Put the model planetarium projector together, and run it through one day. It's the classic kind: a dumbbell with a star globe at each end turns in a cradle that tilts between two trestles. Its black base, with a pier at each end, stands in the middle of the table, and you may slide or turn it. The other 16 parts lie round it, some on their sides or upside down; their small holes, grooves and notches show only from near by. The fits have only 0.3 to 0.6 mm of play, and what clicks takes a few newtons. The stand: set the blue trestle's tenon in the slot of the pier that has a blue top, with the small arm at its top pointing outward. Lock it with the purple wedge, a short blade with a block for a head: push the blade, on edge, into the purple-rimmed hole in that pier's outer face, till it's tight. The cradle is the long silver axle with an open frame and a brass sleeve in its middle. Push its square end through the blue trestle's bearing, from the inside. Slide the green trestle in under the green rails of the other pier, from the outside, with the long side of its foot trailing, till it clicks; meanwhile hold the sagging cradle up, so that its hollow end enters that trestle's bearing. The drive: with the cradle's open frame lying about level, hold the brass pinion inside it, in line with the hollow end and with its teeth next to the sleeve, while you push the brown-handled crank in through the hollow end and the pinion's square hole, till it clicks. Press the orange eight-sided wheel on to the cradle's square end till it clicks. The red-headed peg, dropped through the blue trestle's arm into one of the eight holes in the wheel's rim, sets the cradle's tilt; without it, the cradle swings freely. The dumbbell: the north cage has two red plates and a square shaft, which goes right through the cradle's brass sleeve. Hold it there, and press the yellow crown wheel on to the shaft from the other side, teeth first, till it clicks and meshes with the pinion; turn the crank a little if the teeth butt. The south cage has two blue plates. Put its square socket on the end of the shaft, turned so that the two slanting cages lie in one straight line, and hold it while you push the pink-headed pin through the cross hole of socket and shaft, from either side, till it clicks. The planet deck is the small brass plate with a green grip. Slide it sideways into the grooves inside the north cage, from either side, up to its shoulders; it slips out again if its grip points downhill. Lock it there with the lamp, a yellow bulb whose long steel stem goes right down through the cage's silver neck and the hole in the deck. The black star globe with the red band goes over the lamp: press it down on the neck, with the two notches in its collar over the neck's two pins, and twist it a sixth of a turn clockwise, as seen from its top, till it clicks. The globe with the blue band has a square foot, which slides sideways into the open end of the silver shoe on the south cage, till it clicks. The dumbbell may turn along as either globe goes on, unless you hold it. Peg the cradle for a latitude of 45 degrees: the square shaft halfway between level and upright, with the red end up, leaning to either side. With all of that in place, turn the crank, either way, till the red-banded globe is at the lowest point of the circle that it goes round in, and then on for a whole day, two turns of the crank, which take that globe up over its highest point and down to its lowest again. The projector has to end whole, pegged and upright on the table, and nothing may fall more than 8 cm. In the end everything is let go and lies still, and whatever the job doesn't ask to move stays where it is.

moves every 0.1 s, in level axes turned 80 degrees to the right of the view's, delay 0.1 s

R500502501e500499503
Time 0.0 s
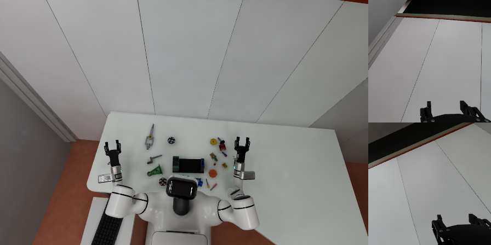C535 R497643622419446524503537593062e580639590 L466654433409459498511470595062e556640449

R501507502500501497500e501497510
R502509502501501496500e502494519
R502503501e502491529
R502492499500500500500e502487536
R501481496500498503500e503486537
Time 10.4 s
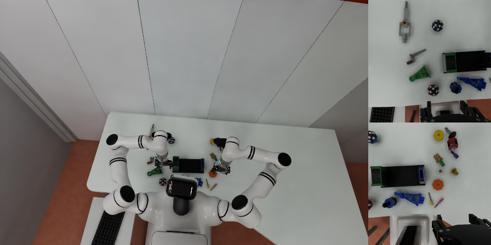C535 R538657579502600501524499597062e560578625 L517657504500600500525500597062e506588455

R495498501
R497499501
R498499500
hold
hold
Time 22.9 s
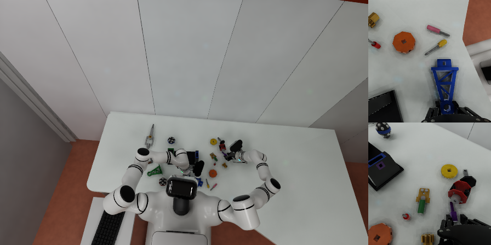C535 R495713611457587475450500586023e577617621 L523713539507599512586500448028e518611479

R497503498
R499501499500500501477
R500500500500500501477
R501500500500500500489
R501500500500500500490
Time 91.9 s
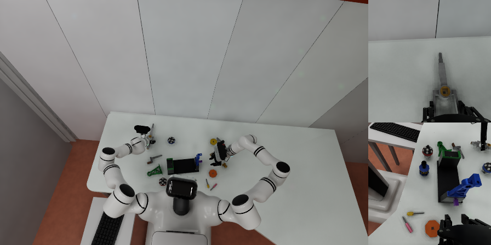C535 R513679576490587452401490502030e570593629 L447706487454587519531496595052e514603438

R504482503487498510500 L512477514516497493490
R505481503487498510500 L515479516516497492490
R505479503487498510500 L517479520517497491490
R506479504487499509500 L518477521517497491490
R506477503487499510500 L521476523517497490490
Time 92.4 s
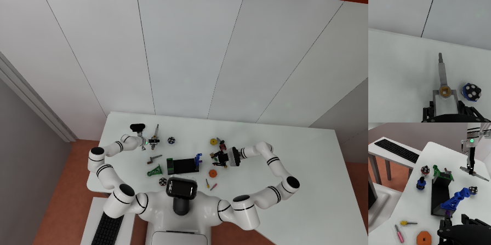C535 R515668577477570432405469500030e585599633 L457695497466584543526464590052e516597429

R506477502487499511500 L523477523516497489490
R506477501487499511500 L524476525515497488490
R505477501487499511500 L525475527515498488490
R504479501488499510500 L523476525513499490490
R504482500489500509500 L522479522511499490490
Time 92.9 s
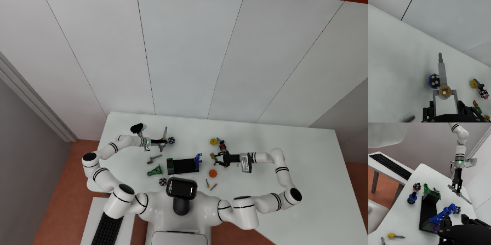C535 R518656578467548418413450506030e594605632 L470683510481575563513438577052e520599424

R503484500491500508500 L519482520509499492490
R503486500492500508500 L518481520509499492490
R502485500491500509500 L520480521509500491490
R502486500491500508500 L518481521509500492490
R501486500492501508500 L519481522509500491490
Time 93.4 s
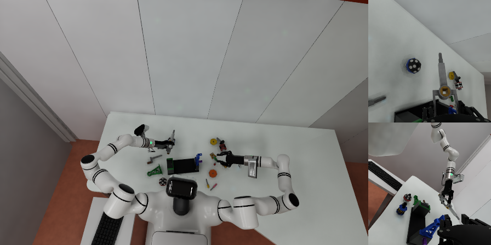C535 R519648579462529412422439513030e597610630 L480673521492566575503425566052e522601423

R501486501492501509500 L521480522509500490490
R502488501491501508500 L520479522509500491490
R501489500491501508500 L520480521509501491490
R501489500491501509500 L520479522509501490490
R501490500492501509500 L519480521508501490490
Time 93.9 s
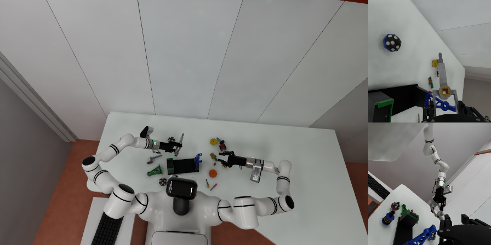C535 R520642579458510410433430524030e597615627 L491663532504554584489417554052e522604424

R499494499495501505500 L519480521508501490490
R498497499 L520478523508502489490
R499498499 L519480522508502490490
L518480522508502490490
L520479522508502488490
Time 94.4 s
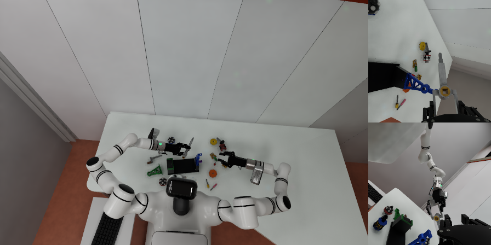C535 R521641579457505410436428527030e596618625 L501654542515541590475413543052e522608428

R498499501 L517481519507502490490
L517481519507502490490
L519479521508503488490
L516482518507503490490
L515483518507503489490
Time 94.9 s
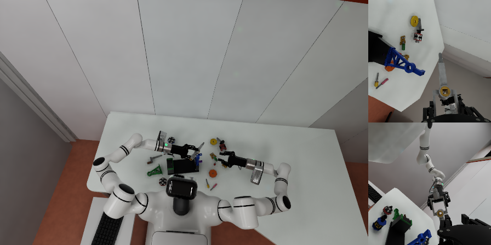C535 R520641579456504410436428527030e596618625 L511645552527525593461415535052e521613434

L516481519507504487490
L515484515506503490490
L511486513505503492490
L510487512505503491490
L510486512505504491490
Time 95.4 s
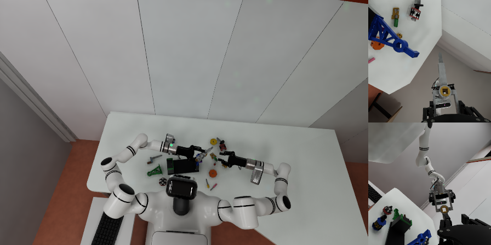C535 R520641579456504410436428527030e596618625 L518638559535511593448420529052e521617442

L508490508504503493490
L506491507504502494490
L505492506504502494490
L504493506503502495490
L504493505503502495490
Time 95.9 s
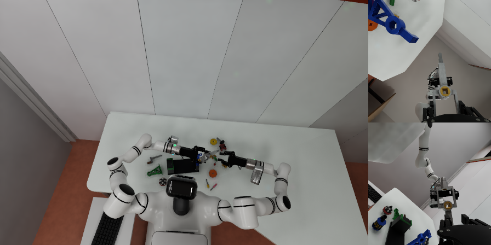C535 R520641579456504410436428527030e596618625 L521635562540502591440425528052e521619448

L504493504503502495490
L504493505503502496490
L503493505503502496490
L501495503502501498490
L500496501
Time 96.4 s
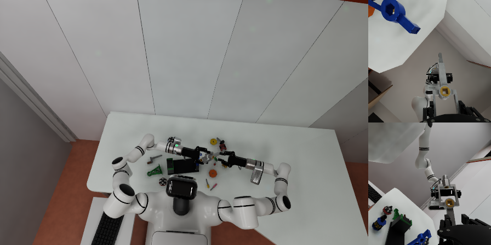C535 R520641579456504410436428527030e596618625 L523634564543496590437428528052e521620452

L499497500
L499497500
L498498500
L498498500
hold
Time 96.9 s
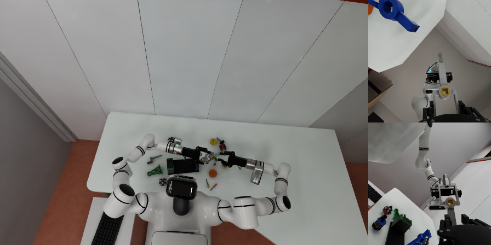C535 R520641579456504410436428527030e596618625 L523633564543496590437428527052e521620453

hold
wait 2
R496500492
R493501486
R494502487
R497502493
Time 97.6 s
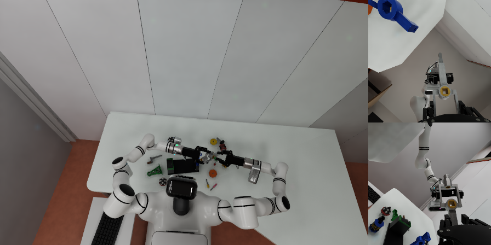C535 R518640575457504410437428527030e596619624 L523633564543496590437428527052e521620453

R498502494
R497502493
R497502493
R498502493
R498503494
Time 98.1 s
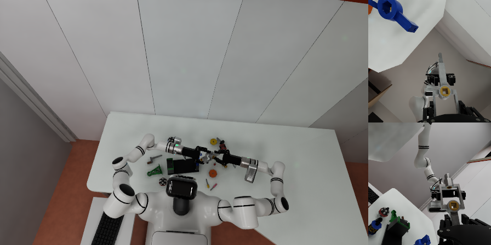C535 R517640572456504410437427527030e597620623 L523633564543496590437428527052e521620453

R498503495
R498502494
R499501495
R500502498501500499471
R500502500501500499471
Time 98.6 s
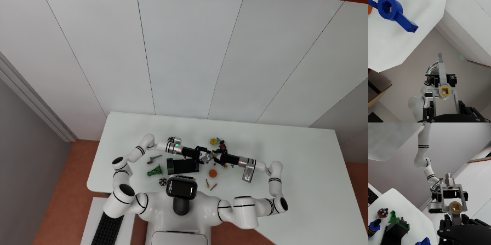C535 R516640570457504410437428527017e597621623 L523633564543496590437428527052e521620453

R500502501501500499484
R500502501500500499485
R500502501500500499485
R500502501500500500485
hold
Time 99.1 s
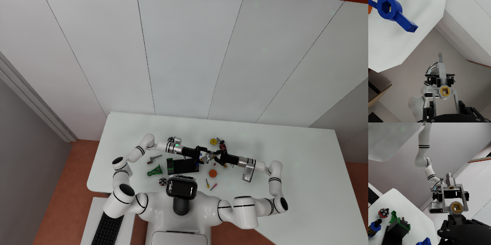C535 R516641570457504410436428527016e597621623 L523633564543496590437427527052e521620453

hold
hold
hold
L500500500500500499514
L500500500500500499511
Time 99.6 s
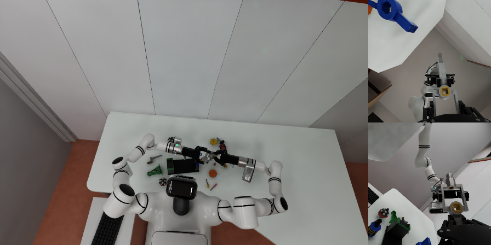C535 R516641570457504410436428527016e597621623 L523633564543496590437427527052e521620453

L500500500500500500509
R500498499 L500502500
R500498499 L500502500
L500502500
hold
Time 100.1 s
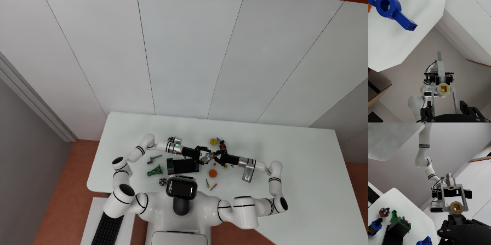C535 R516641570457505410436428527016e597621623 L523632564543495590437427527061e521620452

L496502493
L494501487
L493501487
L496500493
L497500494
L497499493
